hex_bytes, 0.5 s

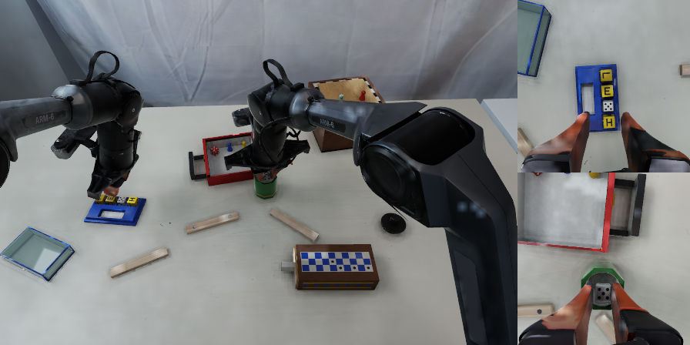R 1 527 488, -6 97 23, 97 -1 25, 15. L -299 511 450, -33 94 6, 20 1 98, 33. Camera 592, -2 73 68, 100 3 0

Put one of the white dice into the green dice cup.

800805802800800800BA2800800800800800800ACE
